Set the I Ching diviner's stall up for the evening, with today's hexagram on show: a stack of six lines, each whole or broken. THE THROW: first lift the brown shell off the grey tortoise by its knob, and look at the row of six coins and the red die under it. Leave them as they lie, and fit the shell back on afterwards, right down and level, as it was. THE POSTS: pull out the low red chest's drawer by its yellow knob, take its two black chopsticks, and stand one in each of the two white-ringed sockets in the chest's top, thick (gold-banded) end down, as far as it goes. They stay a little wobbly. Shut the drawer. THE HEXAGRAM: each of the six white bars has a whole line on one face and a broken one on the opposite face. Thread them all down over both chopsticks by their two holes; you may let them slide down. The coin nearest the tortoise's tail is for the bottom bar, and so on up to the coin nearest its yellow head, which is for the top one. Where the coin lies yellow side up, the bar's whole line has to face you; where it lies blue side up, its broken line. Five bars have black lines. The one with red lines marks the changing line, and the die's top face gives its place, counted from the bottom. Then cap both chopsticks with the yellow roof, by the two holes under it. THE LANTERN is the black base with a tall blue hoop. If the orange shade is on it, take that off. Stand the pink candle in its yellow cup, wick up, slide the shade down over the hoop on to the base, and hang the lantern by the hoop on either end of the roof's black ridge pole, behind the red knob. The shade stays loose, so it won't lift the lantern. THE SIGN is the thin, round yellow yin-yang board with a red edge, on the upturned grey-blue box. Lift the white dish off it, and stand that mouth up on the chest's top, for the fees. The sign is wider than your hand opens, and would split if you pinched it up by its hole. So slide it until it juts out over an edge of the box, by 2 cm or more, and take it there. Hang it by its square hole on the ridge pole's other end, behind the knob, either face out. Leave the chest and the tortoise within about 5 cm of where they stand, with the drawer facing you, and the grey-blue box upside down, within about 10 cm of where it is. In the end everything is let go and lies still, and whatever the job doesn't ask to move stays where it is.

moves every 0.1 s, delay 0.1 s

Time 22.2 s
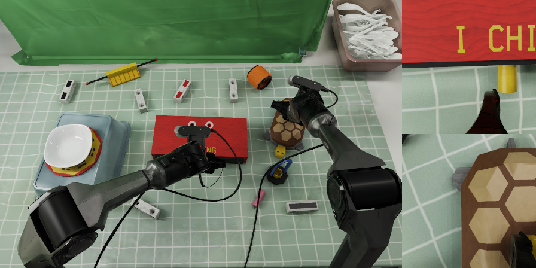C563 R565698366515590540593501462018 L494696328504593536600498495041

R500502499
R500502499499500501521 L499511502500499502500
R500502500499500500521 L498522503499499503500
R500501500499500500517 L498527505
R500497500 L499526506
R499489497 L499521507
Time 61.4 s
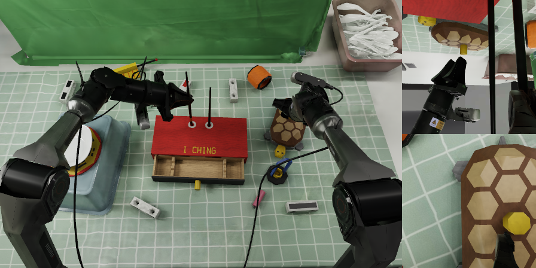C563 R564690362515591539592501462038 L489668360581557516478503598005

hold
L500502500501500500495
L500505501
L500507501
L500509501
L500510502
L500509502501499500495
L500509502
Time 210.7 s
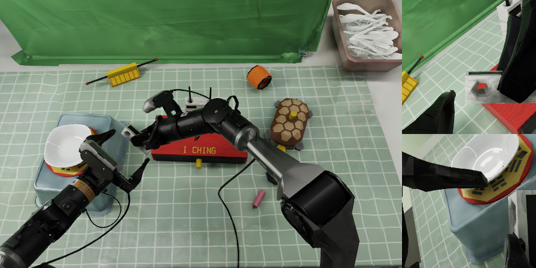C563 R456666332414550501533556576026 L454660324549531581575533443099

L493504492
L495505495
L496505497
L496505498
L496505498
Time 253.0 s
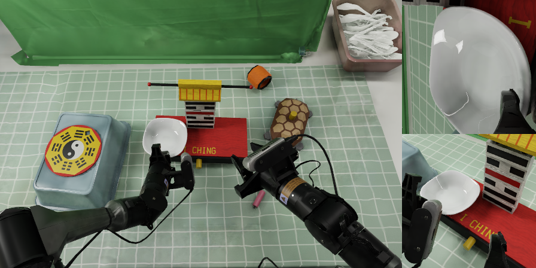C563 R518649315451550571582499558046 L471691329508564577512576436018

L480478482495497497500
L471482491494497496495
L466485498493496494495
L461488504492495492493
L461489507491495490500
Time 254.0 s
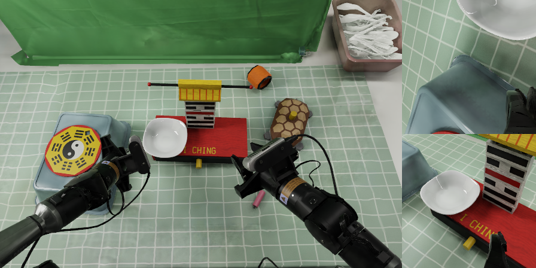C563 R518649315451550571582499558046 L443684331507576564535559427010

L466487519497492490500
L468487519498492490500
L467488520498492490491
L466490521498492491491
L470493518497493492500
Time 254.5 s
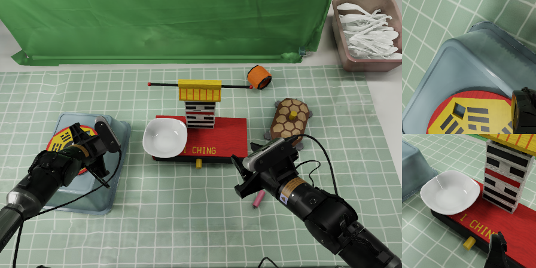C563 R518649315451550571582499558046 L428680338508579561551549429000

L468496517495493492500
L466497517494493492500
L467497516494493493500
L466498515494493493500
L464499515493493493500
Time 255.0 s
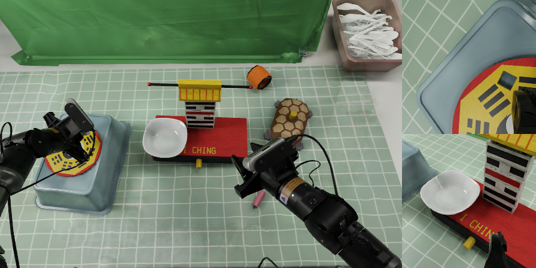C563 R518649315451550571582499558046 L412679345509584554565536433000

L467500514493494494500
L470501512493495494500
L473502511494496495500
L476503509494497496500
L482502508496498497500
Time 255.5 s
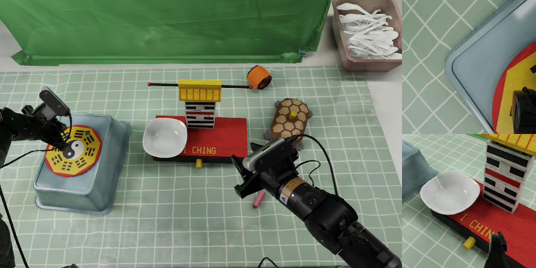C563 R518649315451550571582499558046 L400681349510588546572526436000

L486501507497499497500
L488501506498500498500
L490501506498500498500
L492501506
L493500506499500498500
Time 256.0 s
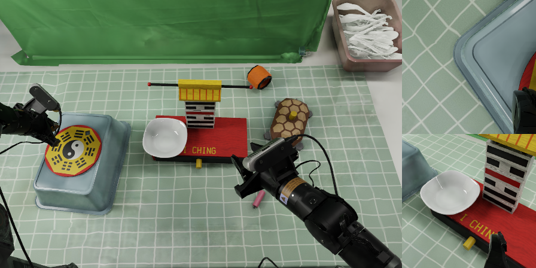C563 R518649315451550571582499558046 L395682351510590543574522436000

L492500505
L492500505499500498500
L494499505
L497499505
L500498504
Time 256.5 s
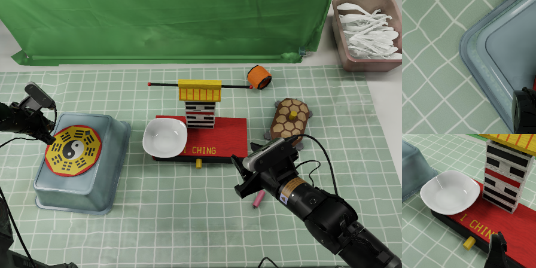C563 R518649315451550571582499558046 L392683352511591541575520437000

L500498503
L501498503
L500498503
L500499502
L500499501
hold
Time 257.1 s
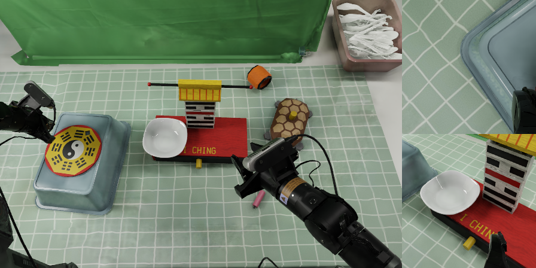C563 R518649315451550571582499558046 L392682352512590541574519436000

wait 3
L501509500
L501517500
L502519500
L502518499
L504512497
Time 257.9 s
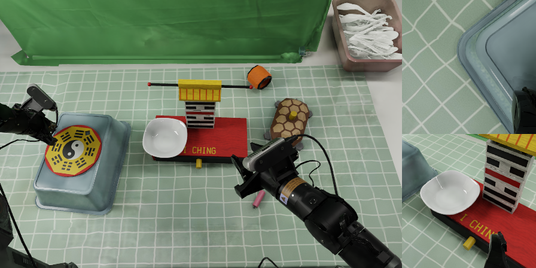C563 R518649315451550571582499558046 L392687352512590541575519436000

L505508496
L508505493
L511501491
L515500488
L518500485
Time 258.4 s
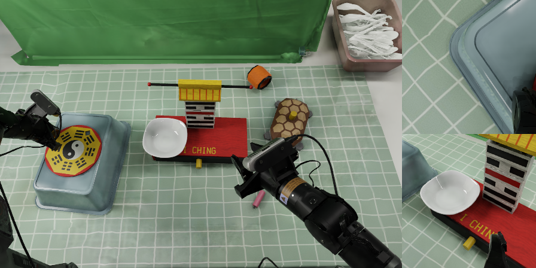C563 R518649315451550571582499558046 L394689349512590541575519436000

L519500484
L519500484
L518500484
L518500483
L517500483
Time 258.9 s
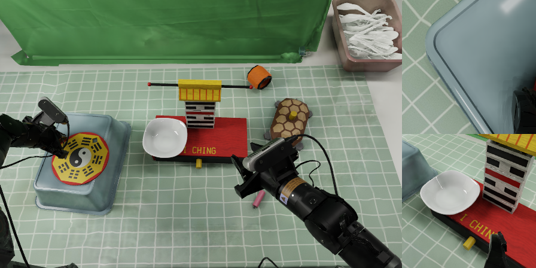C563 R518649315451550571582499558046 L400689344513590541574519436000

L517500483
L512500489
L509496491
L508492491
L506485493
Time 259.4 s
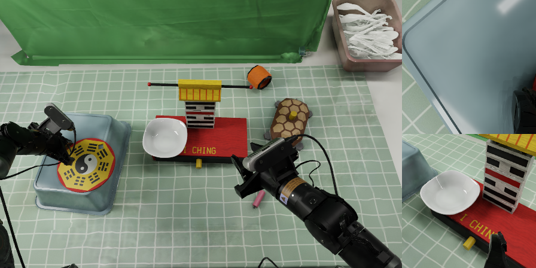C563 R518649315451550571582499558046 L404688340512590542575519436000

L504480495
L502484497
L501488499
L501493500
L501495500
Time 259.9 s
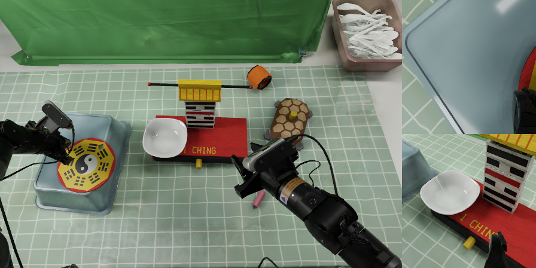C563 R518649315451550571582499558046 L405684338513591541575518436000

L501495500
L501495499
L500496499
L500498500
hold
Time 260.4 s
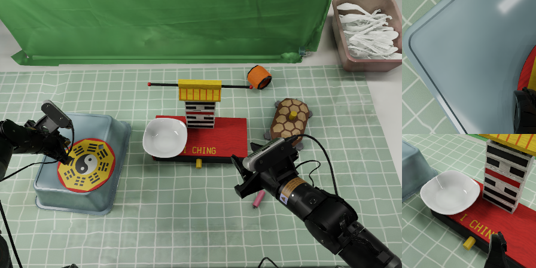C563 R518649315451550571582499558046 L405683338512590541574520436000

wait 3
R488499509504496498500 L494493500500493499514
R476499518509493495500 L489486500501487497510
R474496520511492495500 L488485501502486497507
R468495522511493498500 L486484501503485497510
R465495523511493500500 L485485500503485497510
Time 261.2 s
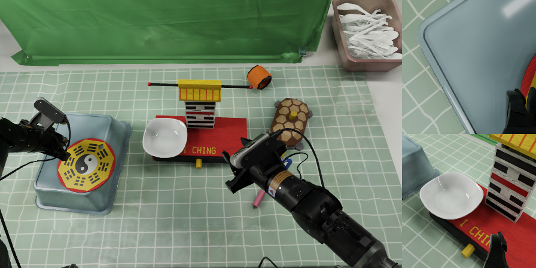C563 R511652320449549570577491563046 L403679339509589544582519446015

R460494524512493502500 L484484500503484496506
R471493517508495503500 L488489500502489497500
R471495515508496504495 L488488500502488497511
R467498516508495504495 L487487500502487498511
R460500519509495504500 L484484500502485497506
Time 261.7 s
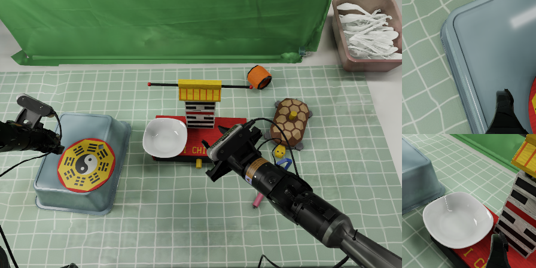C563 R497654329441541570571484569042 L398673339503587549592516464030

R470498515508497504500 L487488500502489498500
R470498514510496502500 L486487500502487497512
R466501514513494500500 L484484500503484497512
R467501512512493499500 L484484500503484497506
R468502510516491496494 L482481500503482496509
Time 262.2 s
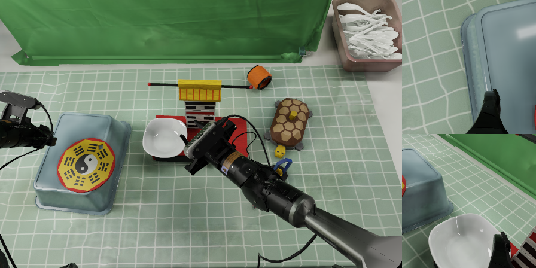C563 R485659334436534569565476572041 L393667340497586551598513483043

R468502508519490494494 L479479500503479496509
R467503505522489491494 L477476500504477495505
R468504503523488490500 L476474500504475495500
R470504502523488490500 L476474500505475495500
R470504501523488491500 L476475499505475495500
